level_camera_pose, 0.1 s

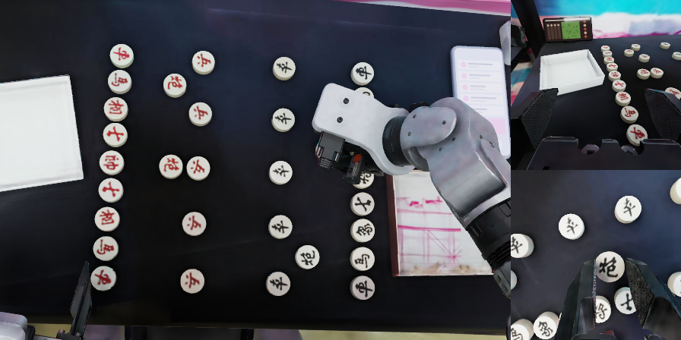R 158 666 160, -45 88 14, 33 2 94, 25. L -138 609 27, 15 29 94, 99 1 -16, 82. Camera 701, 11 97 20, 99 -11 0
R540666290455588514533502594025 L466652257515529594599501484082

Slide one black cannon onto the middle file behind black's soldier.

R536666285453587515533502594013
